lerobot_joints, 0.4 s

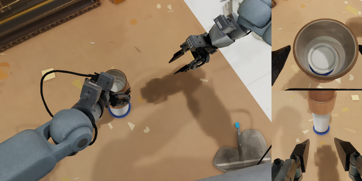R joints -11 38 -42 73 30 6 -68, 453 -146 269, -10 74 -67, 99 14 0, 42. L joints 19 -33 52 -119 -74 25 -31, 441 54 285, 57 -42 -71, -60 -80 -1, 101. Camera 112 67 1190, 30 -7 -95, -24 -97 0
{"right_j1.pos": -10.6, "right_j2.pos": 38.5, "right_j3.pos": -42.1, "right_j4.pos": 73.2, "right_j5.pos": 29.9, "right_j6.pos": 6.2, "right_j7.pos": -67.8, "right_grip.pos": 41, "left_j1.pos": 19.0, "left_j2.pos": -33.4, "left_j3.pos": 51.8, "left_j4.pos": -119.0, "left_j5.pos": -73.6, "left_j6.pos": 25.1, "left_j7.pos": -31.2, "left_grip.pos": 99}

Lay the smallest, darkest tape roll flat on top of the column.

{"right_j1.pos": -10.6, "right_j2.pos": 38.5, "right_j3.pos": -42.1, "right_j4.pos": 73.2, "right_j5.pos": 29.9, "right_j6.pos": 6.2, "right_j7.pos": -67.8, "right_grip.pos": 41, "left_j1.pos": 17.5, "left_j2.pos": -32.4, "left_j3.pos": 50.6, "left_j4.pos": -121.5, "left_j5.pos": -76.2, "left_j6.pos": 27.3, "left_j7.pos": -32.6, "left_grip.pos": 100}
